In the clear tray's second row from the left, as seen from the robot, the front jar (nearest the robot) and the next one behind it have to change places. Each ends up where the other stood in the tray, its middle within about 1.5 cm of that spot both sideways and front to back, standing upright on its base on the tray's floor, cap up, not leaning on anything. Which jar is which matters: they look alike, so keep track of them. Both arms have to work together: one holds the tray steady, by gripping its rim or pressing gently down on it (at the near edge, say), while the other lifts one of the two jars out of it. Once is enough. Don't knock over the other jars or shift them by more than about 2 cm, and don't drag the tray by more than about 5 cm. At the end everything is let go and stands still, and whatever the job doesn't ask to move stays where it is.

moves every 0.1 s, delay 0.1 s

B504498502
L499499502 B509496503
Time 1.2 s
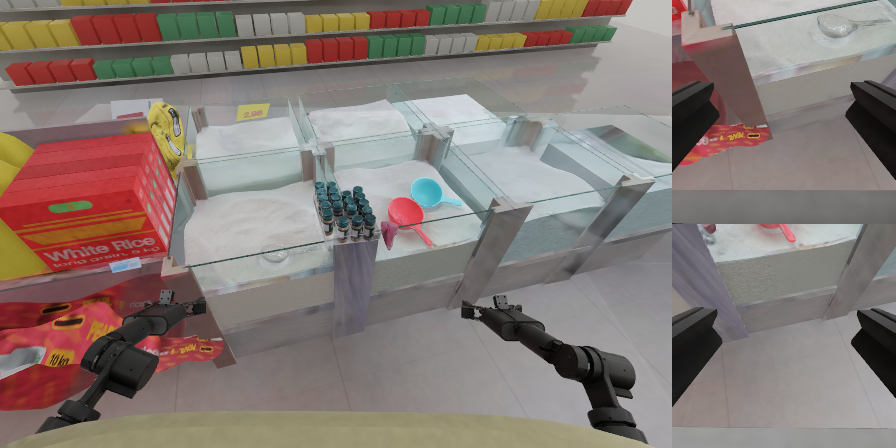C544 R605696373500567574600499501079e607640238 L399697374499568573600501501078e395640240 E500545

L500499502 B514495504
B517493504
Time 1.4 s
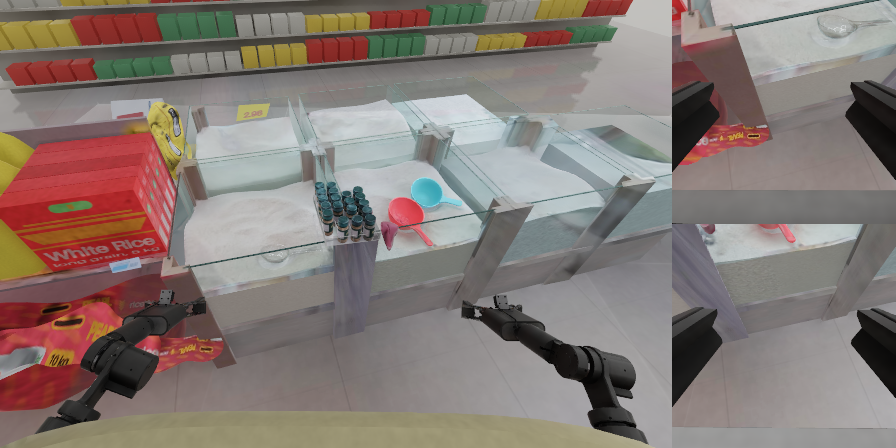C544 R605696373500567574600499501079e607640238 L399697374499568573600501501078e395640240 E500545

B519493505
B519492505
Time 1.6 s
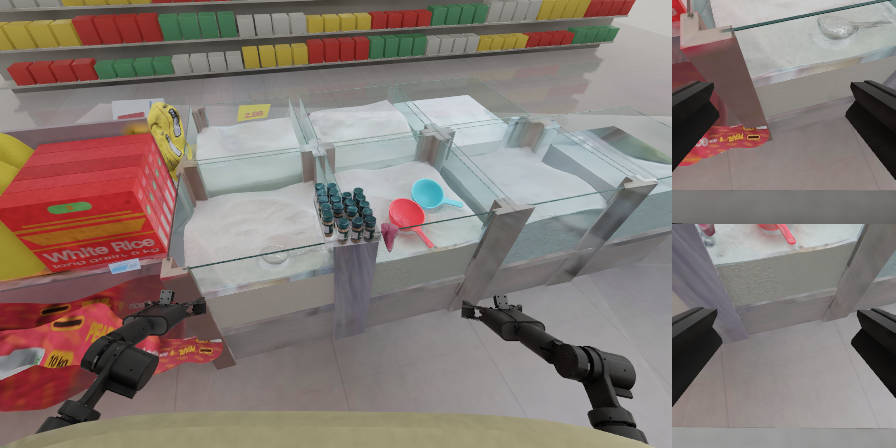C544 R605696373500567574600499501079e607640238 L399697374499568573600501501078e395640240 E500545

B519492505
B518492505
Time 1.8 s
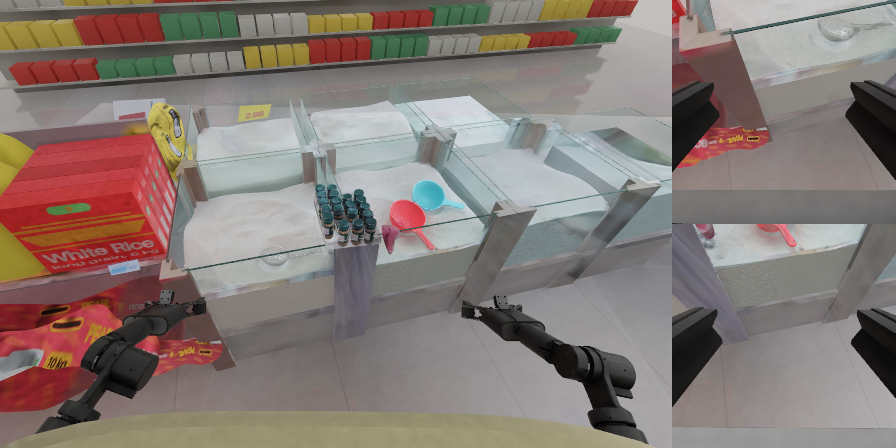C544 R605696373500567574600499501079e607640238 L399697374499568573600501501078e395640240 E500545

B518492505
B518493505
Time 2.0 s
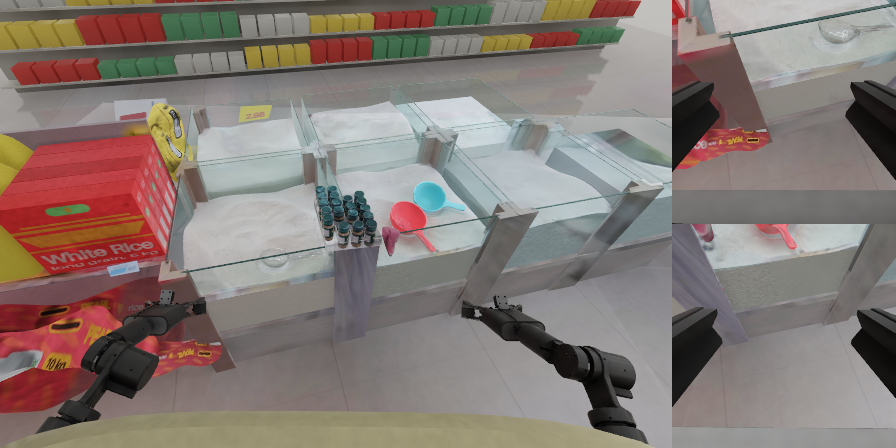C544 R605696373500567574600499501079e607640238 L400697374499568573600501501078e395640240 E500545

B518493505
B519493505
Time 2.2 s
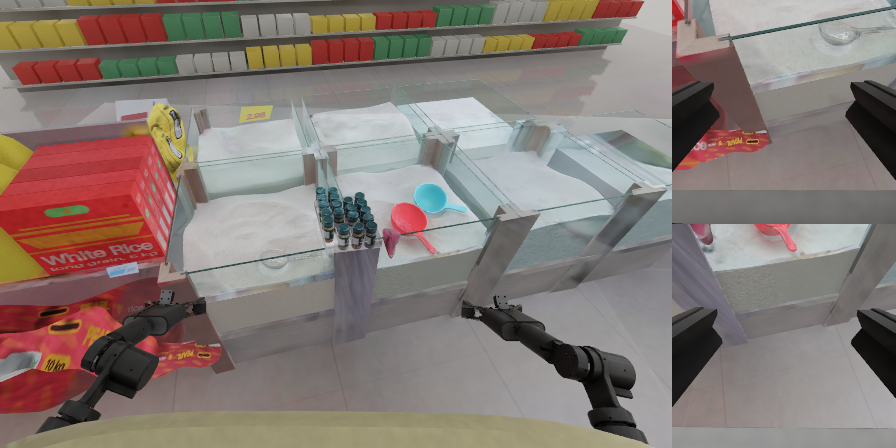C544 R605696373500567574600499501079e607640238 L400697374499568573600501501078e395640240 E500545

B519492505
B519492505
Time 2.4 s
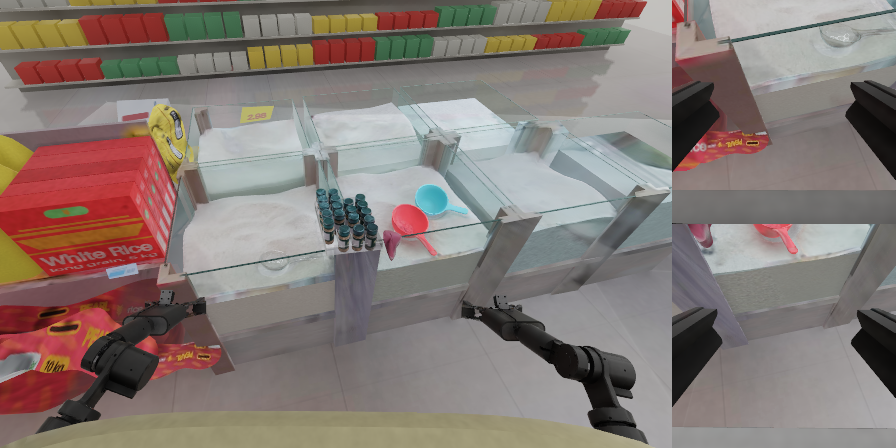C544 R605696373500567574600499501079e607640238 L400697374499568573600501501078e395640240 E500545

B519492505
B518492505
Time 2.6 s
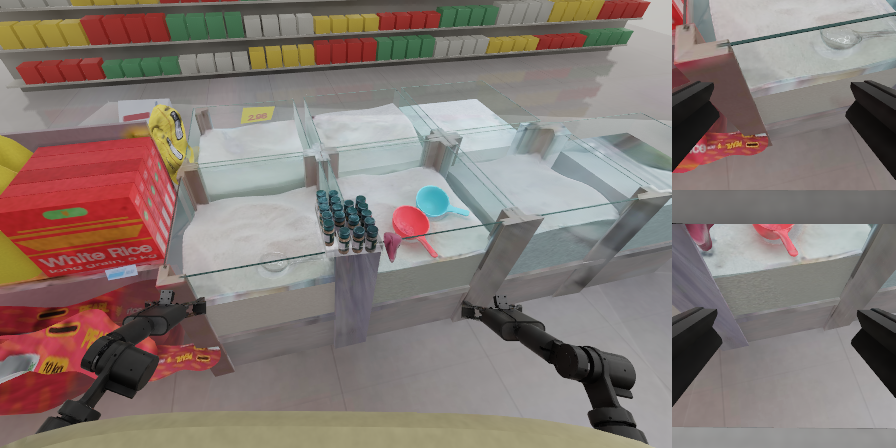C544 R605696373500567574600499501079e607640238 L400697374499568573600501501078e395640240 E500545

B518493505
B518493505
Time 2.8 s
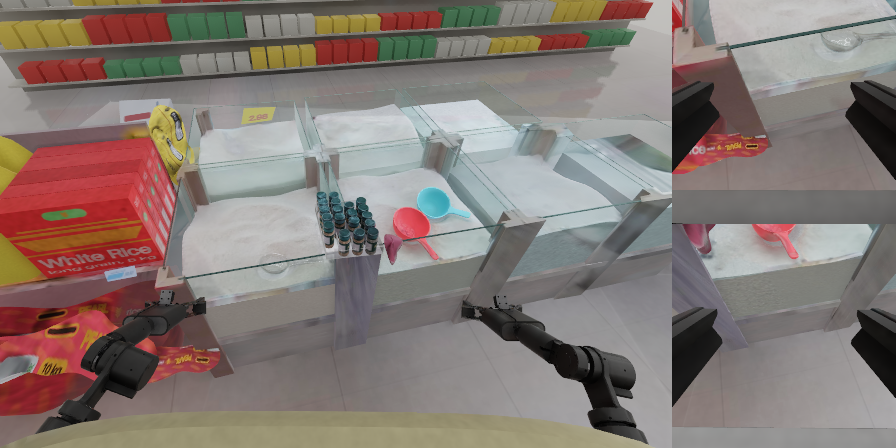C544 R605696373500567574600499501079e607640238 L400697374499568573600501501078e395640240 E500545

B518493505
B519492505
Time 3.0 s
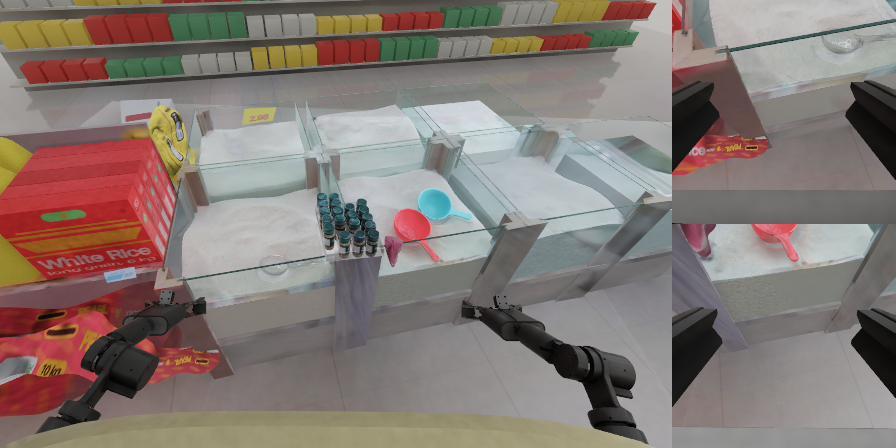C544 R605696373500567574600499501079e607640238 L400697374499568573600501501078e395640240 E500545

B519492505
B519492505
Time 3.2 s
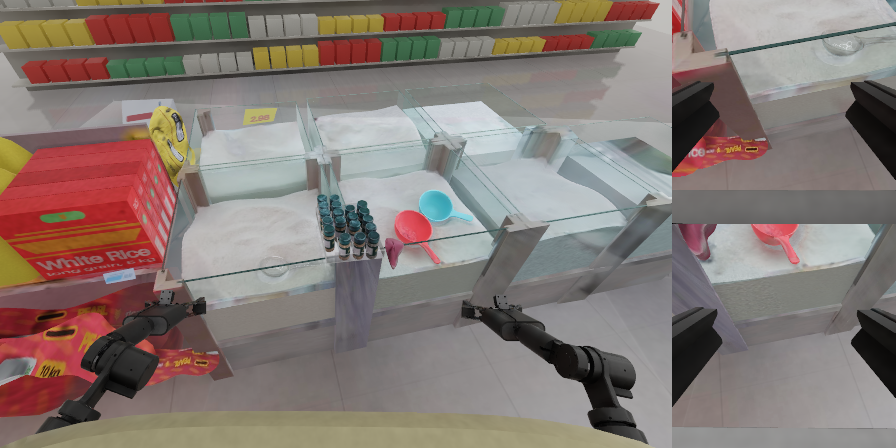C544 R605696373500567574600499501079e607640238 L400697374499568573600501501078e395640240 E500545

B519492505
B518492505
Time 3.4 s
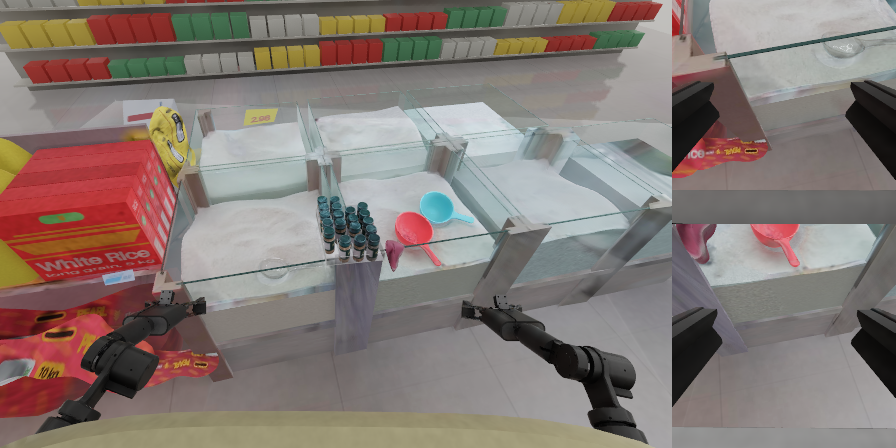C544 R605696373500567574600499501079e607640238 L400697374499568573600501501078e395640240 E500545

B518492505
B518492505
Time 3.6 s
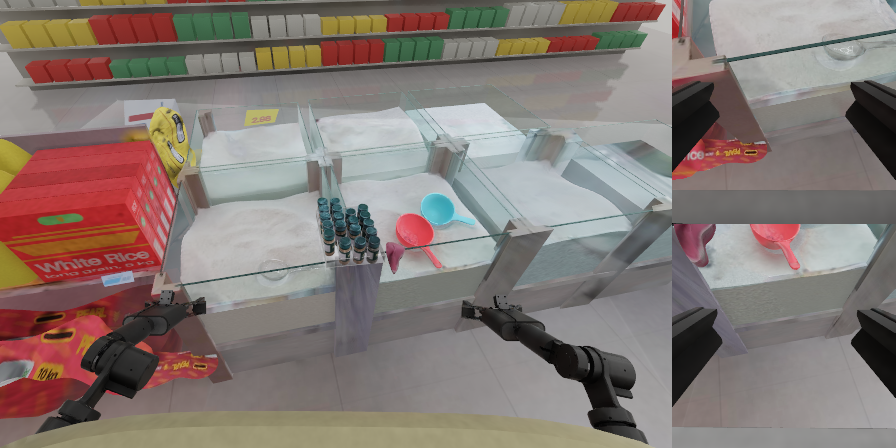C544 R605696373500567574600499501079e607640238 L400697374499568573600501501078e395640240 E500545

B518493505
B518493505
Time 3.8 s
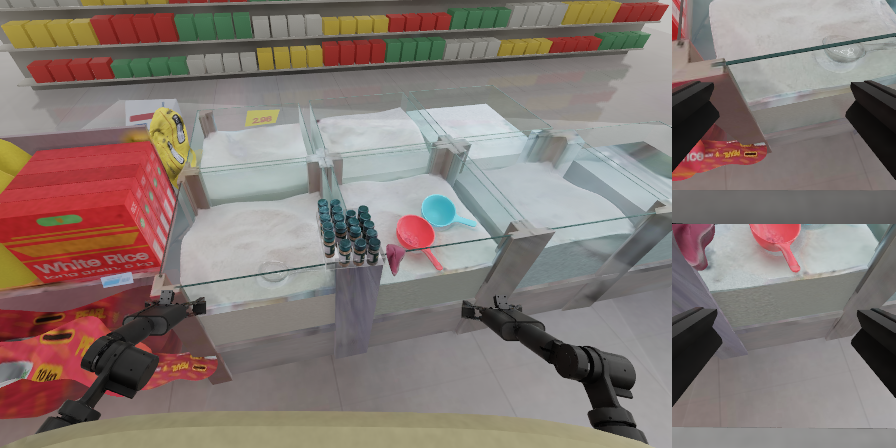C544 R605696373500567574600499501079e607640238 L400697374499568573600501501078e395640240 E500545

B519493505
B519492505
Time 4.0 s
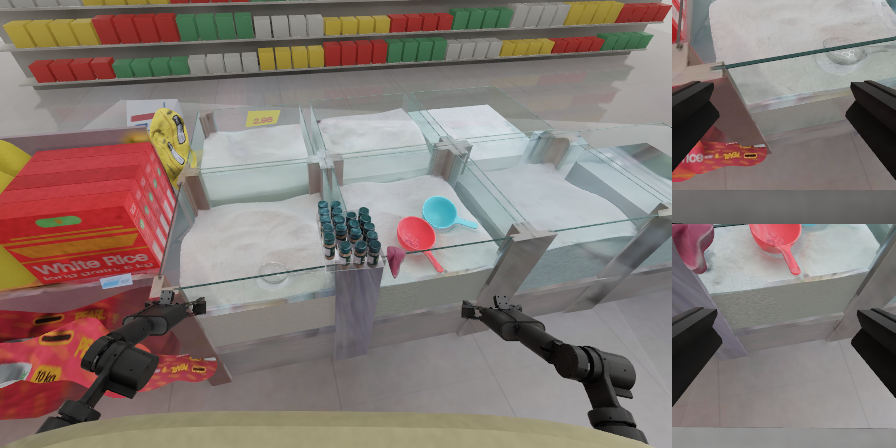C544 R605696373500567574600499501079e607640238 L400697374499568573600501501078e395640240 E500545

B519492505
B519492505
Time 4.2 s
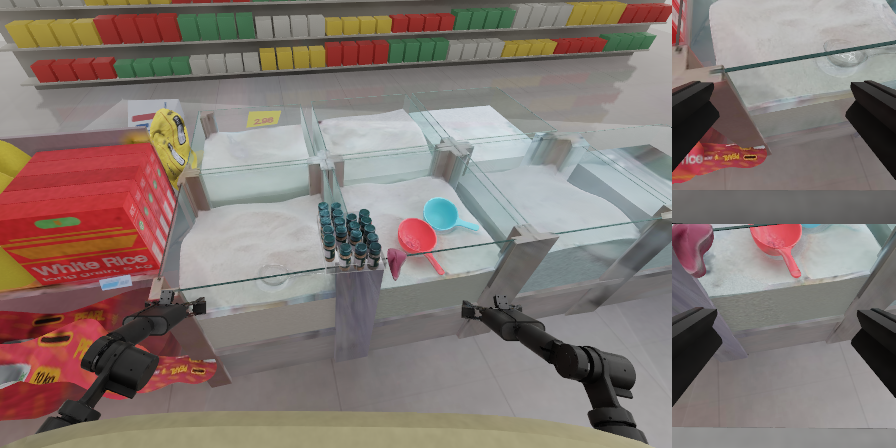C544 R605696373500567574600499501079e607640238 L400697374499568573600501501078e395640240 E500545

B518492505
B518492505
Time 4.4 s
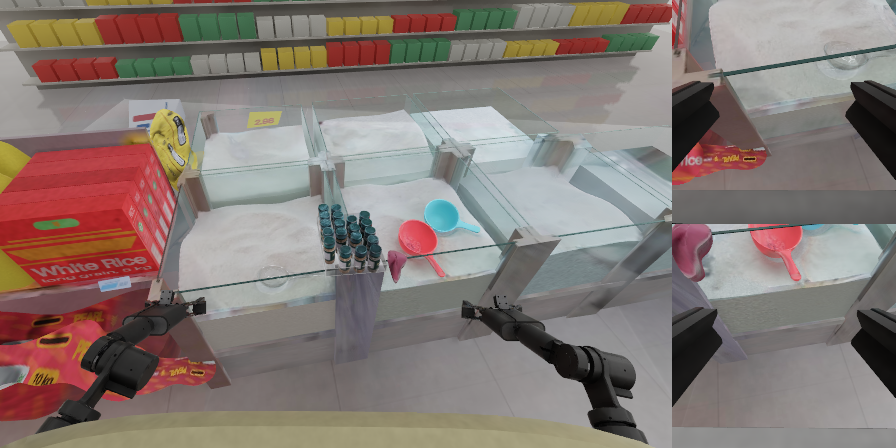C544 R605696373500567574600499501079e607640238 L400697374499568573600501501078e395640240 E500545

B518492505
B518493505
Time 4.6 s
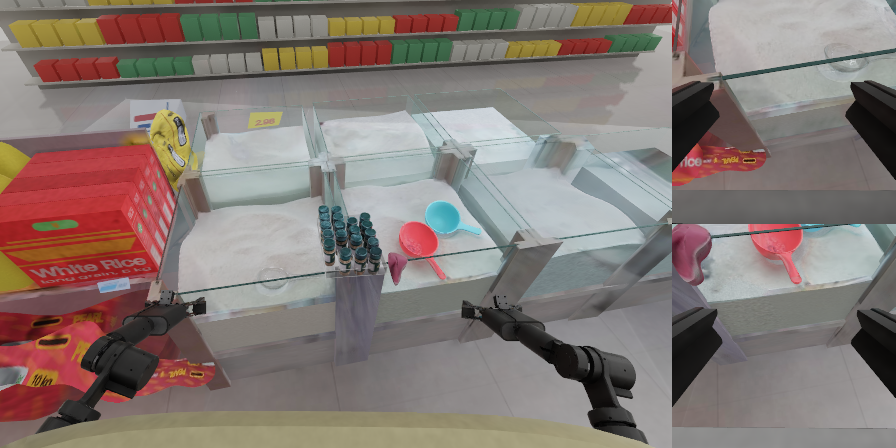C544 R605696373500567574600499501079e607640238 L400697374499568573600501501078e395640240 E500545

B518493505
B518493505
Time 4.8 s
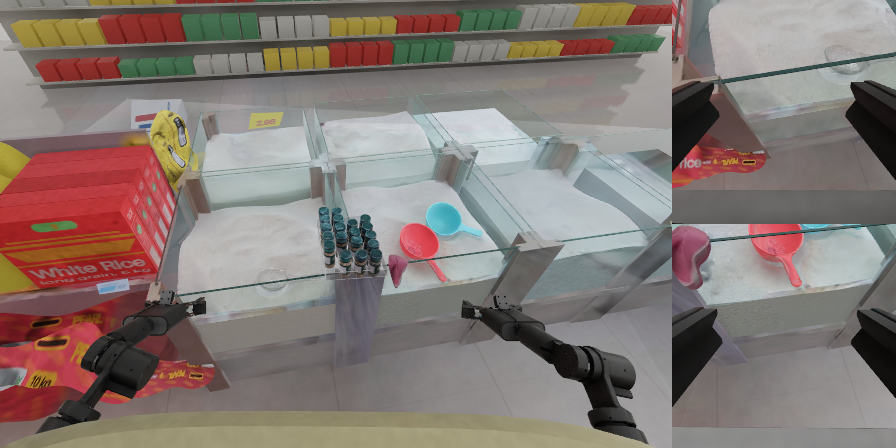C544 R605696373500567574600499501079e607640238 L400697374499568573600501501078e395640240 E500545

B518492505
B519492505
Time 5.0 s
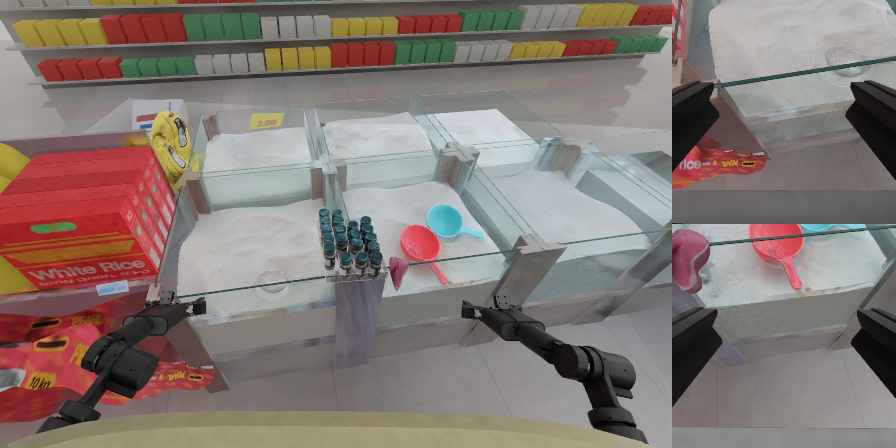C544 R605696373500567574600499501079e607640238 L400697374499568573600501501078e395640240 E500545

B519492505
B519492505
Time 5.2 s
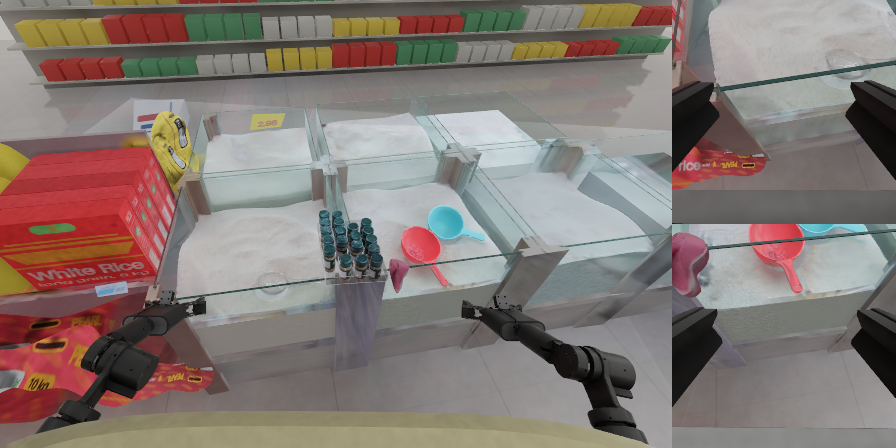C544 R605696373500567574600499501079e607640238 L400697374499568573600501501078e395640240 E500545

B519492505
B518492505
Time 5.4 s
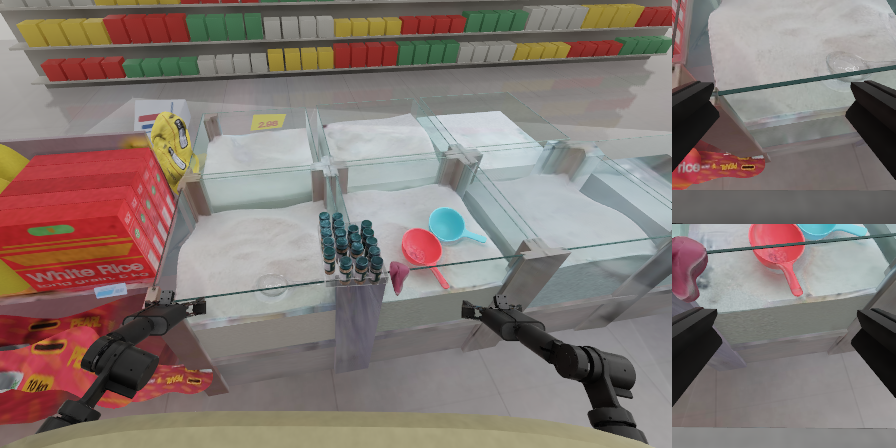C544 R605696373500567574600499501079e607640238 L400697374499568573600501501078e395640240 E500545

B518492505
B518492505
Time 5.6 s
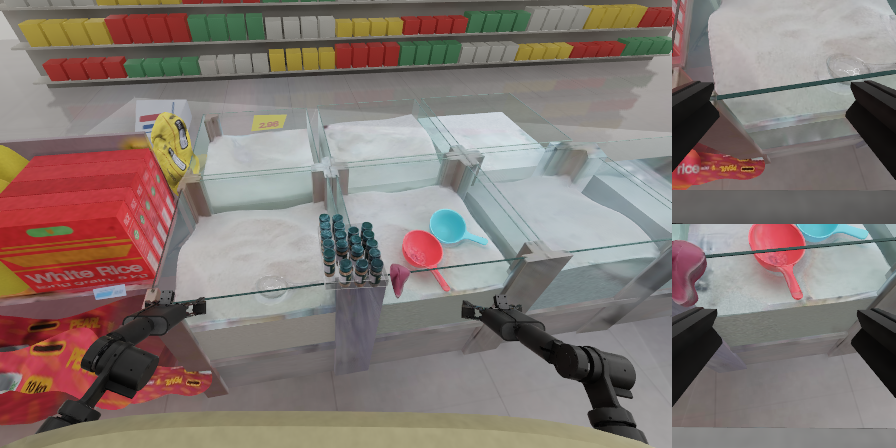C544 R605696373500567574600499501079e607640238 L400697374499568573600501501078e395640240 E500545

B518493505
B518493505
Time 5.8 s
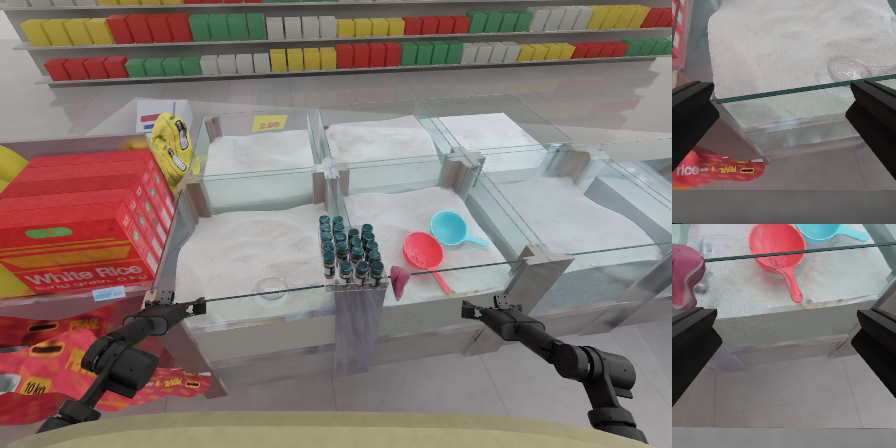C544 R605696373500567574600499501079e607640238 L400697374499568573600501501078e395640240 E500545

B518493505
B519492505
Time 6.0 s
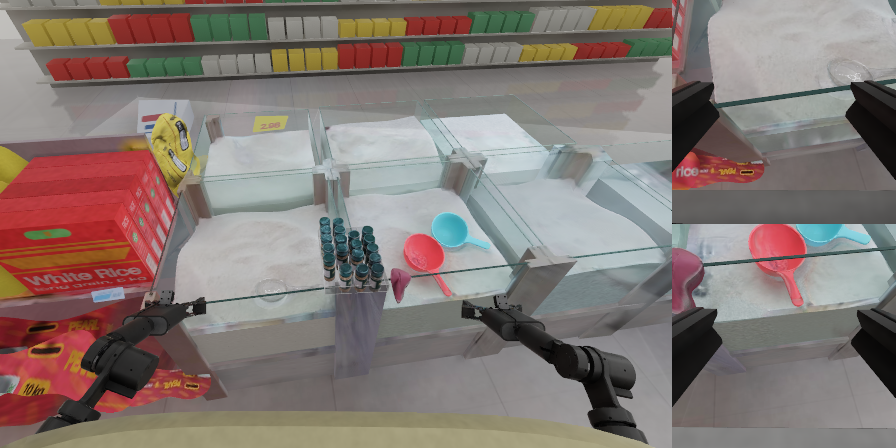C544 R605696373500567574600499501079e607640238 L400697374499568573600501501078e395640240 E500545

B519492505
B519492505
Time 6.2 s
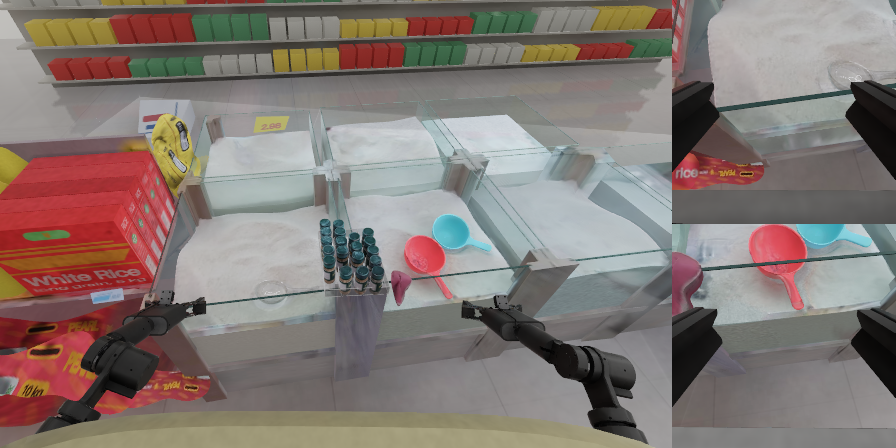C544 R605696373500567574600499501079e607640238 L400697374499568573600501501078e395640240 E500545

B519492505
B518492505
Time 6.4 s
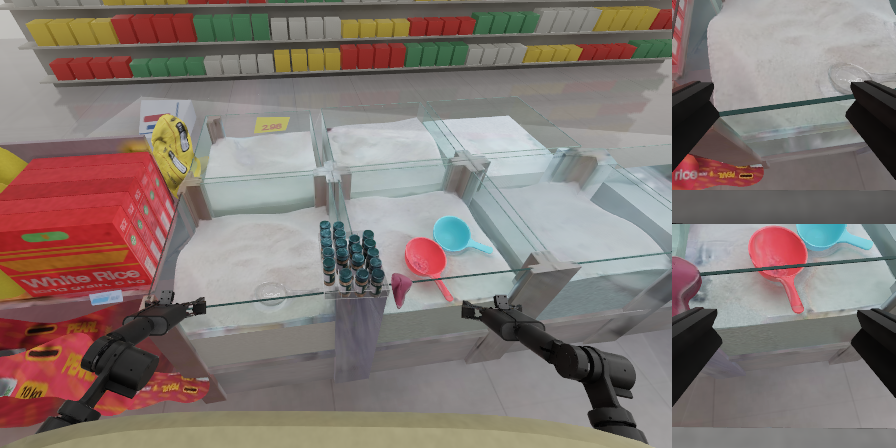C544 R605696373500567574600499501079e607640238 L400697374499568573600501501078e395640240 E500545

B518492505
B518492505
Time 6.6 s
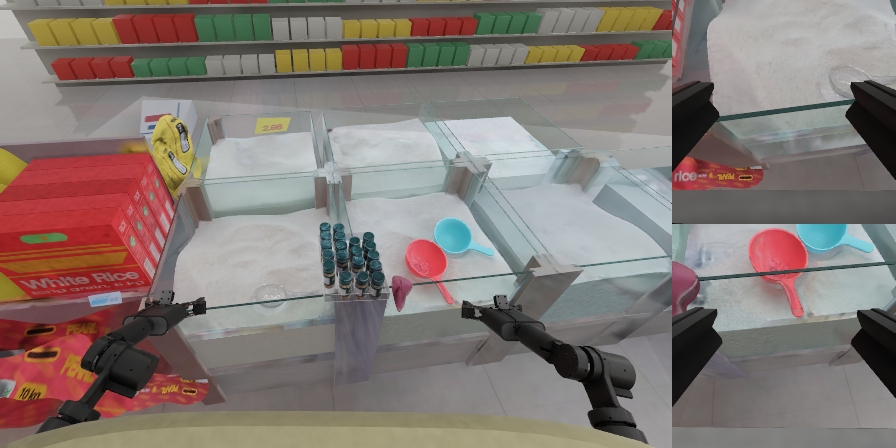C544 R605696373500567574600499501079e607640238 L400697374499568573600501501078e395640240 E500545

B518492504
B518493505
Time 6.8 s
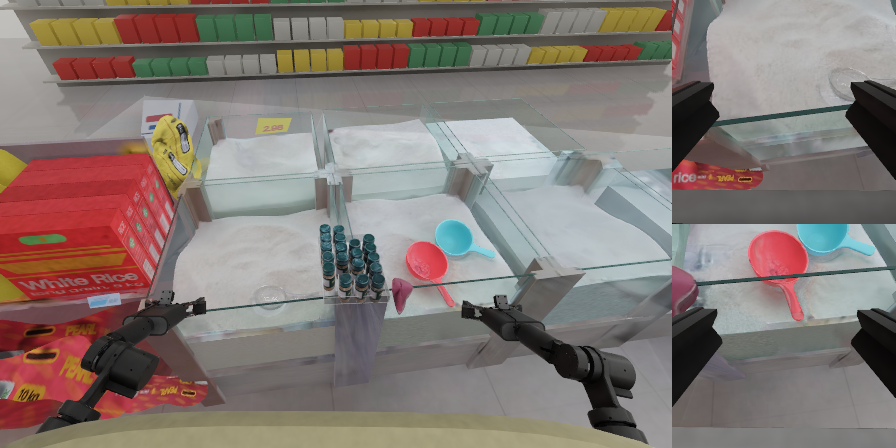C544 R605696373500567574600499501079e607640238 L400697374499568573600501501078e395640240 E500545

B518493505
B518493505
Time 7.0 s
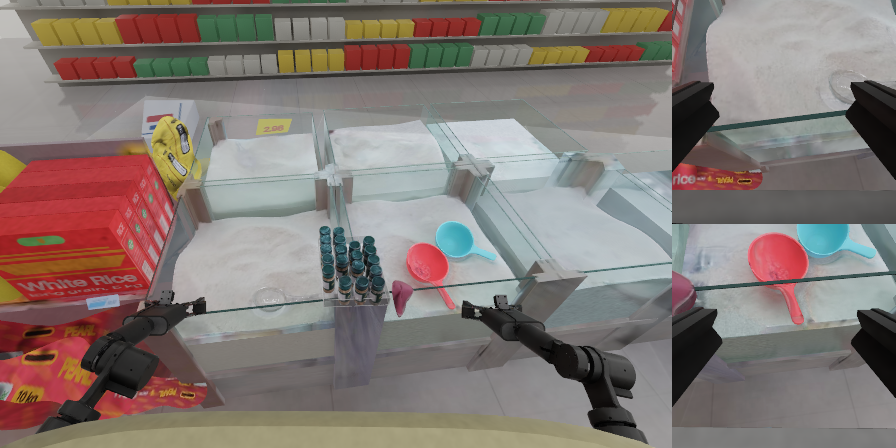C544 R605696373500567574600499501079e607640238 L400697374499568573600501501078e395640240 E500545

B518492505
B519492505
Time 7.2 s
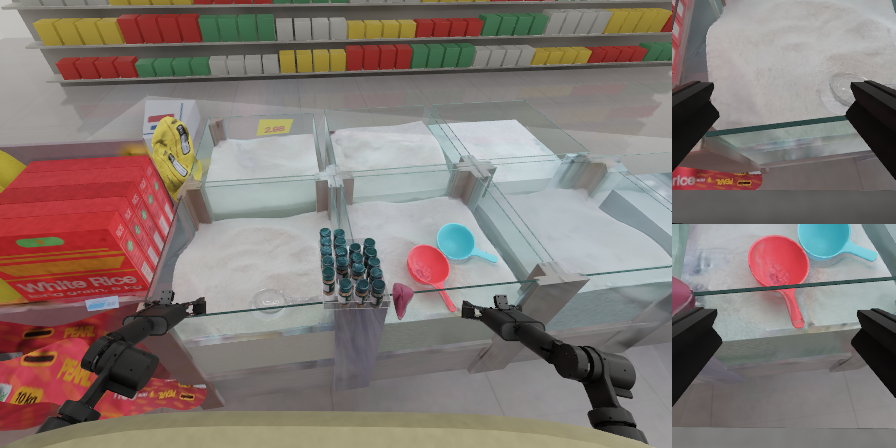C544 R605696373500567574600499501079e607640238 L400697374499568573600501501078e395640240 E500545

B519492505
B519492505
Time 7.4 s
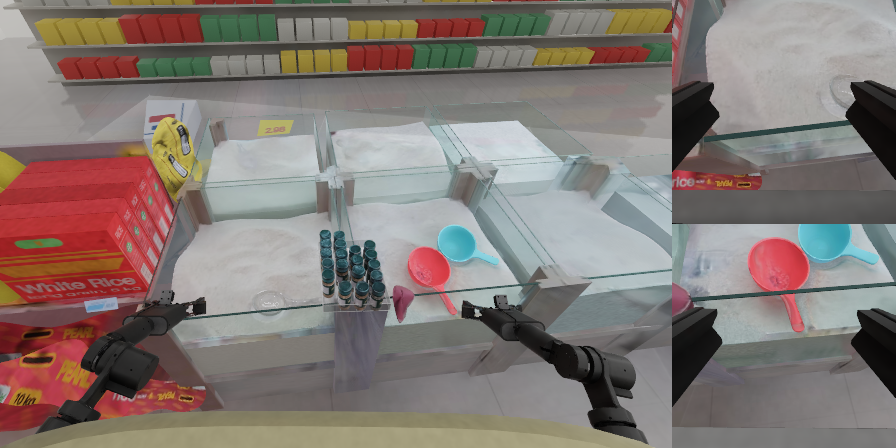C544 R605696373500567574600499501079e607640238 L400697374499568573600501501078e395640240 E500545

B519492505
B518492505
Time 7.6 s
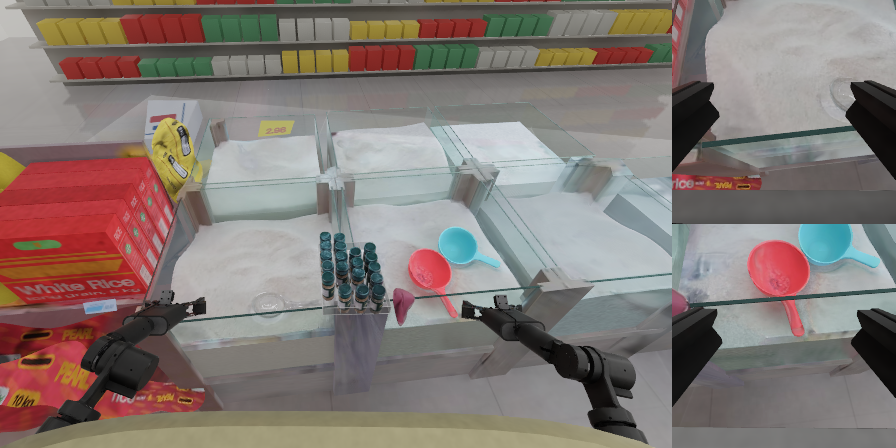C544 R605696373500567574600499501079e607640238 L400697374499568573600501501078e395640240 E500545

B518492505
B518492505
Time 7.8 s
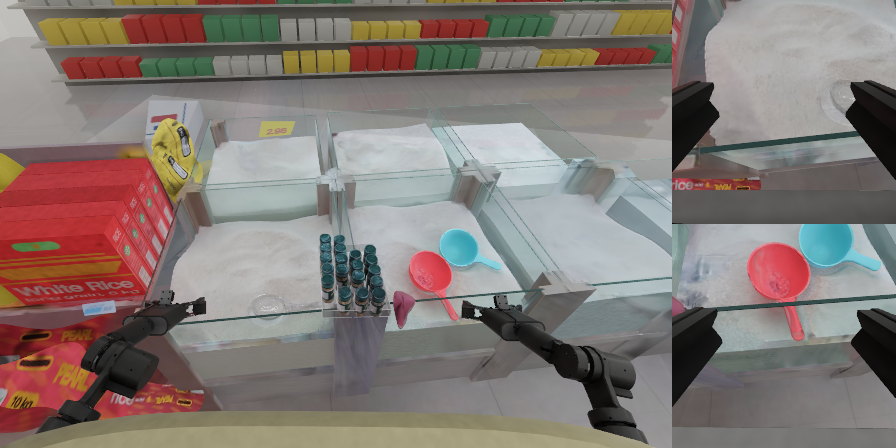C544 R605696373500567574600499501079e607640238 L400697374499568573600501501078e395640240 E500545

B518492505
B518492505
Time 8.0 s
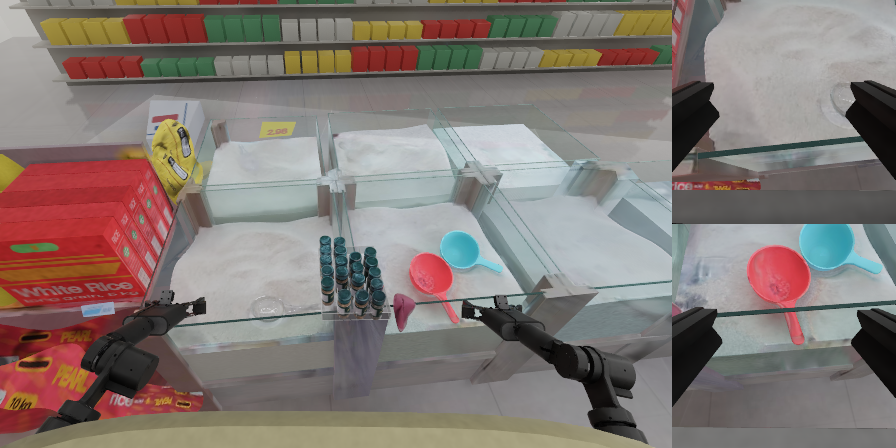C544 R605696373500567574600499501079e607640238 L400697374499568573600501501078e395640240 E500545

B518492505
B518493505
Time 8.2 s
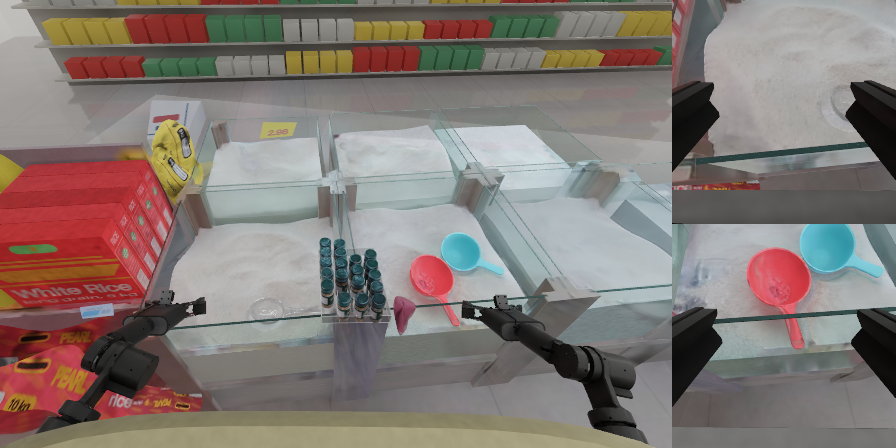C544 R605696373500567574600499501079e607640238 L400697374499568573600501501078e395640240 E500545

B518493505
B518493505
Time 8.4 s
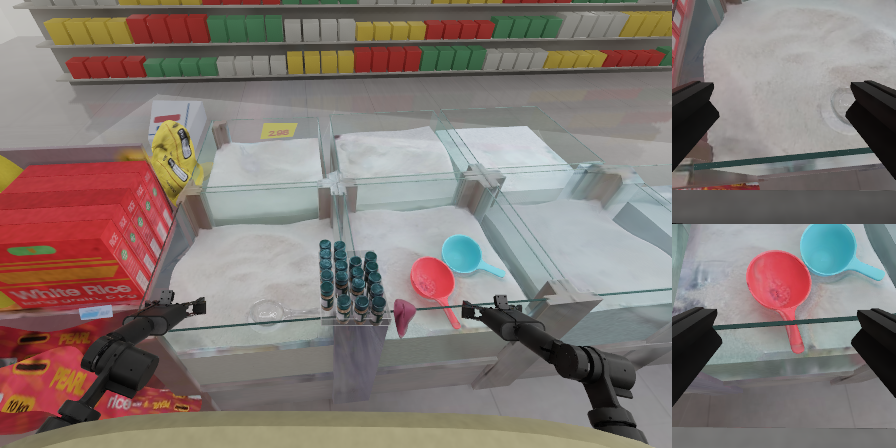C544 R605696373500567574600499501079e607640238 L400697374499568573600501501078e395640240 E500545

B519492505
B519492505
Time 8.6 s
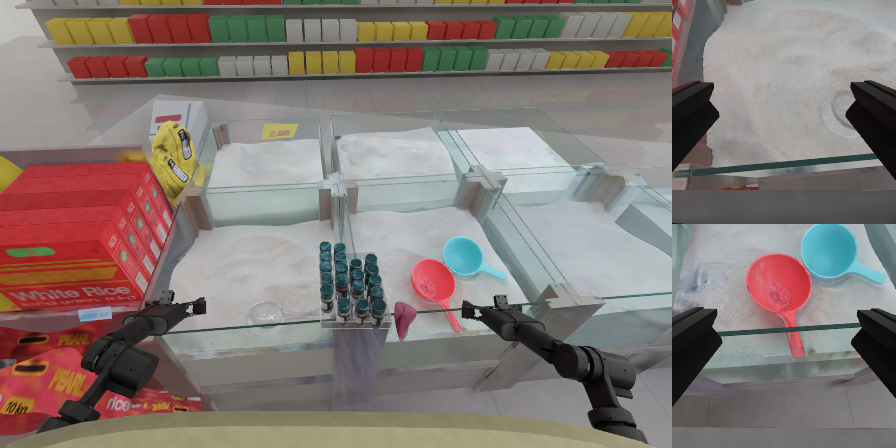C544 R605696373500567574600499501079e607640238 L400697374499568573600501501078e395640240 E500545

B519492505
B518492505
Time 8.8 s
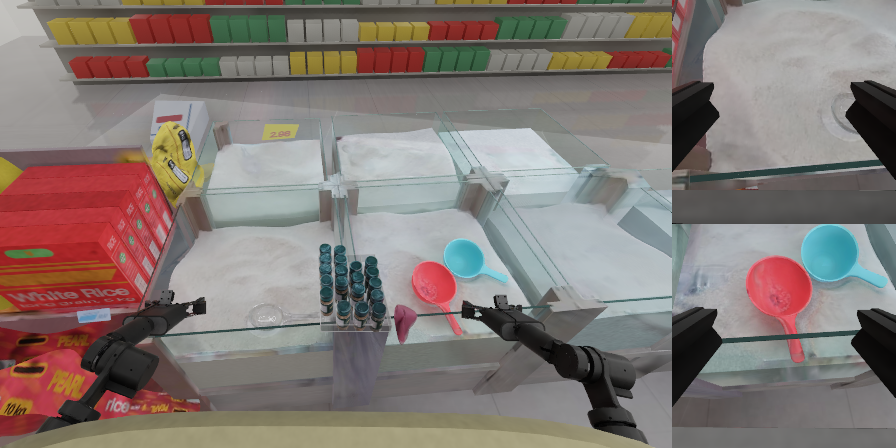C544 R605696373500567574600499501079e607640238 L400697374499568573600501501078e395640240 E500545

B518492505
B518492505
